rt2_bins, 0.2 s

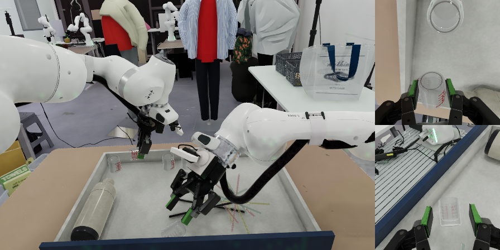R 362 14 82, -53 63 -56, 77 64 1, 55. L 646 159 90, 5 36 -93, -96 -23 -14, 42. Camera -97 -48 556, 89 4 -45, 1 -100 -7

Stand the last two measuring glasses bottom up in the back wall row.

0 124 130 127 128 128 134 81 128 128 128 128 128 128 249
